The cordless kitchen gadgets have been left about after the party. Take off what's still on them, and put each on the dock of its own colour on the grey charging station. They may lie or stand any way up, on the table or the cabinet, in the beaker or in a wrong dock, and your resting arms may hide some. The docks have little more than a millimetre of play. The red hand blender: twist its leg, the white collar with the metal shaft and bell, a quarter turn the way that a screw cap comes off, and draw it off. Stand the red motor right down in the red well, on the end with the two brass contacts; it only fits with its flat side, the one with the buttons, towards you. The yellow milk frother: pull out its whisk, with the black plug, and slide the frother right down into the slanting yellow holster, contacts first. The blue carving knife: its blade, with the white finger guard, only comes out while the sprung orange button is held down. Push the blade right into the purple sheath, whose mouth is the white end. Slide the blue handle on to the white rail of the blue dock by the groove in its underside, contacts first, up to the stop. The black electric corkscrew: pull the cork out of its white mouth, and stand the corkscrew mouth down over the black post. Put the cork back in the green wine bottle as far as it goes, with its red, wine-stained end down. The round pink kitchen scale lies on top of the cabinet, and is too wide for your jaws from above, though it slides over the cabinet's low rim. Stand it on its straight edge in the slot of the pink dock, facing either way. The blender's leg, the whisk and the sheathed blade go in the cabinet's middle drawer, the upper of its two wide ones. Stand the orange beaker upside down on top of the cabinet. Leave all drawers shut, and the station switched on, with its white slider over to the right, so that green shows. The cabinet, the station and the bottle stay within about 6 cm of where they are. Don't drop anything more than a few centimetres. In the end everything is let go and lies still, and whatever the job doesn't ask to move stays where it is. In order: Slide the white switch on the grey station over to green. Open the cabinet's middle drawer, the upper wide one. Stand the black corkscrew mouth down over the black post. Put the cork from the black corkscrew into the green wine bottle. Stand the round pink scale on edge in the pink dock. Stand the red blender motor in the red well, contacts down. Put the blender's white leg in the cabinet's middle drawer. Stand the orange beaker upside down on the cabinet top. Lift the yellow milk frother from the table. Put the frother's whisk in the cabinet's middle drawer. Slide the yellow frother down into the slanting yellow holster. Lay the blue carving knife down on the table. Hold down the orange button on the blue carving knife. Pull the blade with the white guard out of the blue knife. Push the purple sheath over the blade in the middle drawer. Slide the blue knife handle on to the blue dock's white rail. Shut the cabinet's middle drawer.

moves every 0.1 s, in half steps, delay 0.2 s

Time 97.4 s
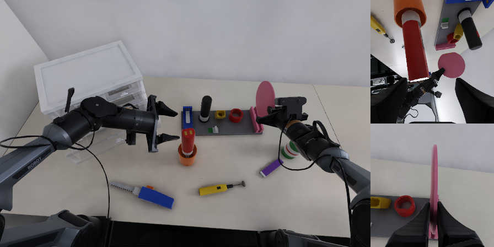C557 R583634353496549587600497506008 L497616321581555519490482598068

R503522496 L506522483475496488500
R501516497 L506524483476496490500
R501514497 L509524484475496488500
R501512497 L507522484479498491500
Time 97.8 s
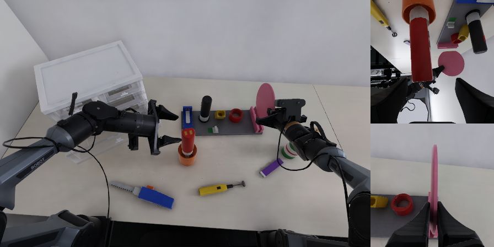C557 R584636353497549587600498505008 L498618320583552517485491599068

R501512497 L504516486484500493500
R501512497 L502512487488502495500
R501512497 L502512487491502496500
R499508498 L500512488492502498500
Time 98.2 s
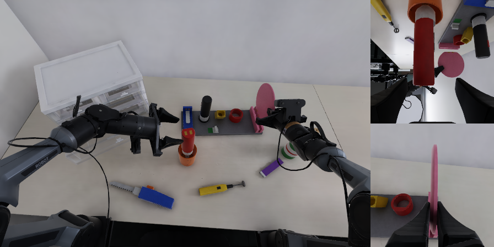C557 R584636353497550587600498505008 L499619320585550516483497598068

L500512488493502499500
L500508491495502498500
L499504494
L500502496
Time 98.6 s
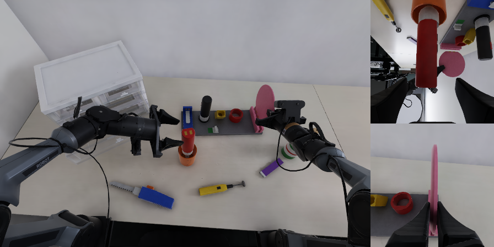C557 R584637353497550586600499504008 L499621318585550514483500599068

L500502500
hold
hold
hold
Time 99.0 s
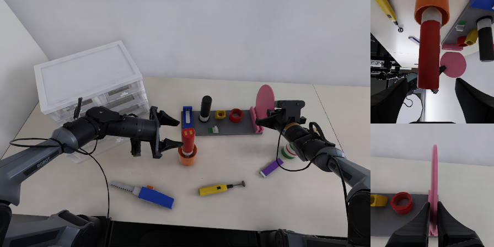C557 R584637353497550586600499504008 L499621318586550514484501599068

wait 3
R503506496498500501493
R502512492496502500493
R501516490494502501493
R503518489494502501493
R502514492
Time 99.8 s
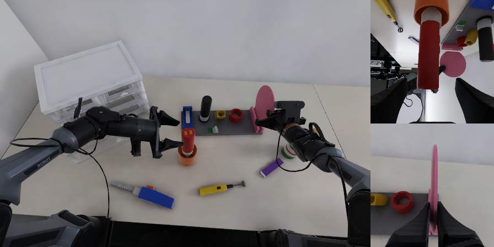C557 R584638352497551586600500504008 L499621318586550514484501599068

R502514495
R504510498
R504510500
R502508499
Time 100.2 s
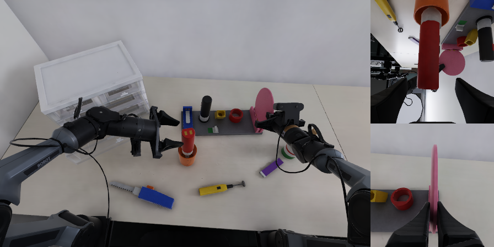C557 R584640351497553585600500503008 L499621318586550514484501599068

R501506497
R499508494
R496510493
R500512496
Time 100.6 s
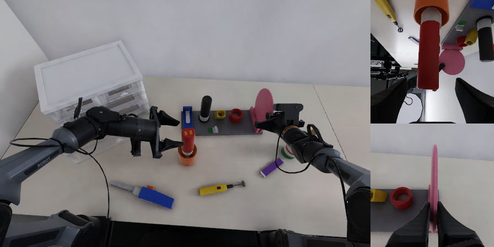C557 R584641351497552585600500503008 L499621318586550514484501599068

R504512495
R506514499
R504514500
R500516500
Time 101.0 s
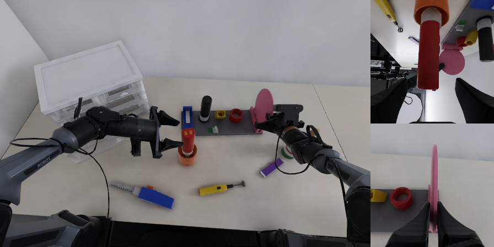C557 R584641351497552586600500503008 L499621318586550514484501599068

R496516500
R496510500
R496504500
hold
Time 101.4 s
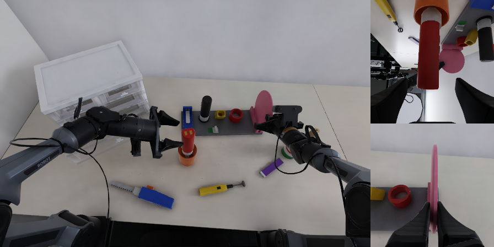C557 R585643351498553585600500503008 L499621318586550514484501599068

hold
hold
R497508499
R497514499
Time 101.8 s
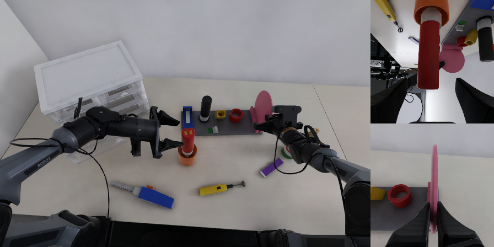C557 R584643351498553585600500503008 L499621318586550514484501599068

R497518499
R499516498
R501516497
R500518496
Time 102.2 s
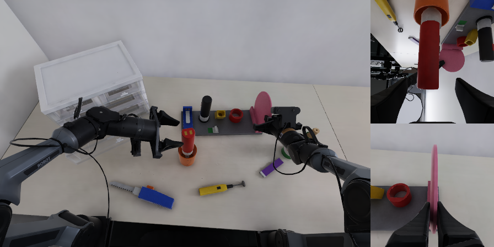C557 R584645351498553585600500503008 L499621318586550514484501599068

R500516496
R501512497
R501506497
R501506497
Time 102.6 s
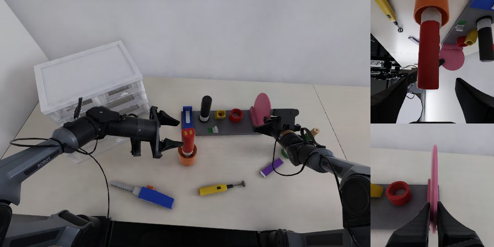C557 R584647351497552585600500503008 L499621318586550514484501599068

R501506497
R501506497
R501506497
R501506497
R499506498
R499506498
R501504497
R501504497
R501504497
R499504498
R499504498
R501504497
hold
R499504498
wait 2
R501504497497500499514 L513506499500498500500
R501504497497500499514 L527512499501494502500
R501504497497500499510 L535518501501492502500
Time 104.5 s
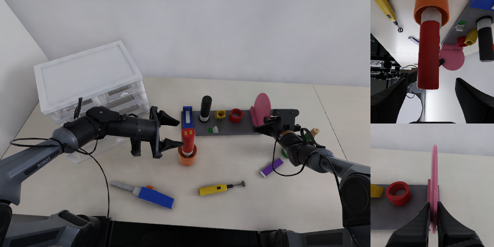C557 R584647351497552585600500503010 L500621318586550514483501599069

L537520505501494502500
R503484489 L533518507
R504474475 L532516508
R502460462 L522508506
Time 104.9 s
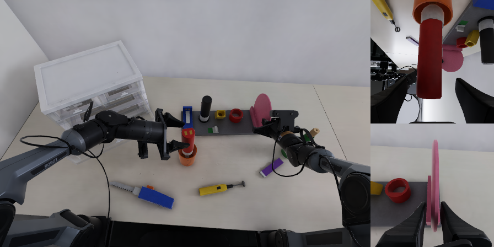C557 R584649350497554584600501502020 L505624318585550516480502598069

R505448459 L513500507
R505446472 L507492505505500497460
R506446485 L506490503505500497460
R506464494 L506492503504500498460
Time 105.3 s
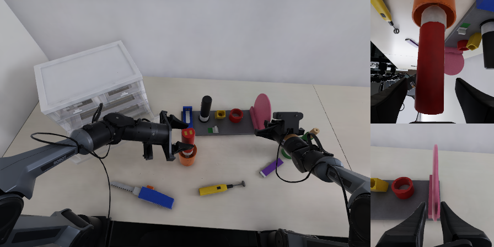C557 R584642344497554584600501503020 L507626319585551516480502598055

R508472502 L504494503503500501465
R507478505 L503478501503500501465
R508480507505502497500 L503460501502500499465
R508480507505502497500 L500446500
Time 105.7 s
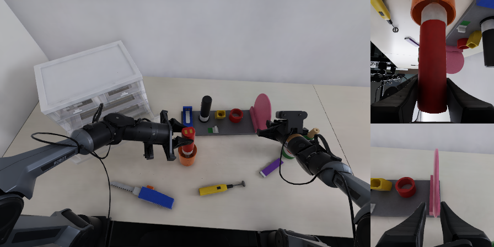C557 R584640343497555583600501503020 L508626319585550517480501598036

R508480507505500497500 L502430499
R506484506 L503416496504502495490
R504490503 L502410495504502495490
R500496500 L501410493504502495490
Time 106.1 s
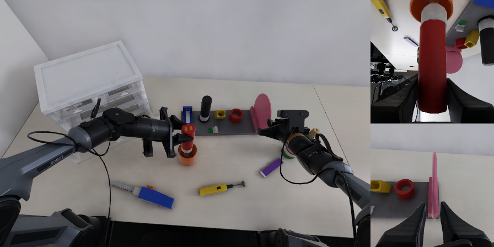C557 R585638343497554584600500503020 L507621320584552517479502598036

L501416493504502495490
L501424493504502495490
L500432491
L500440491
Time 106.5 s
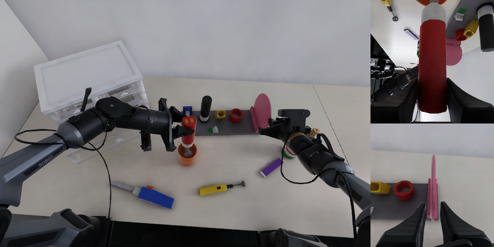C557 R585638343498553585600500503020 L508611320584552517479502598036

L499452494
L499456494505502497490
L499456494505502497490
L499454494504500495490
